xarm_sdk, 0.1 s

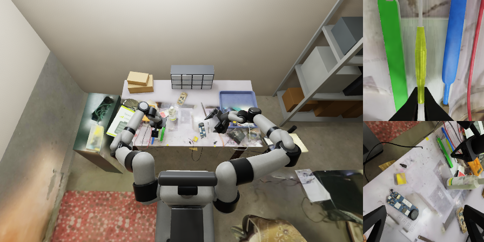R 384 -141 193, -4 71 -70, 58 59 57, 89. L 448 174 24, 0 -1 -100, 15 99 -1, 7. Camera -122 11 1205, 46 1 -89, 1 -100 -1
right.set_servo_cartesian([383.5, -141.2, 193.1, 140.9, -25.7, 154.8])
right.set_gripper_position(836)
left.set_servo_cartesian([447.6, 174.3, 24.4, -179.4, 0.0, 171.5])
left.set_gripper_position(61)

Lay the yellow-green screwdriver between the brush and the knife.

right.set_servo_cartesian([384.5, -141.4, 194.3, 140.6, -25.5, 154.7])
right.set_gripper_position(850)
left.set_servo_cartesian([447.1, 174.6, 24.2, -179.5, 0.0, 171.7])
left.set_gripper_position(21)
